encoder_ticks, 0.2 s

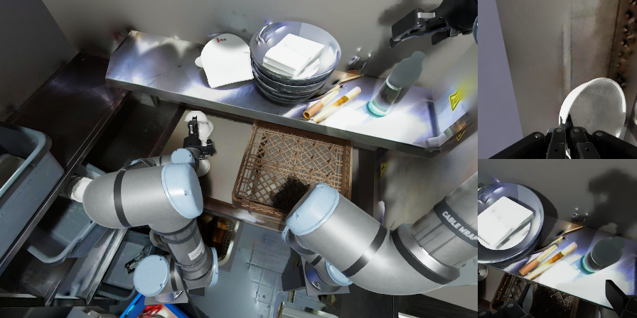R joints 44 -102 42 -53 -69 -43, 373 -356 746, 51 -1 -86, 2 -100 3, 87. L joints -83 -104 -127 -124 -80 -91, 636 197 214, 99 -6 8, 8 -1 -100, 4. Camera -86 38 1063, 51 -3 -86, -5 -100 0
2550,888,2527,1445,1264,1557,87,1099,870,599,634,1137,1010,4

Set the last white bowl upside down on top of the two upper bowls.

2550,888,2527,1445,1264,1557,88,1099,841,591,671,1136,1009,0
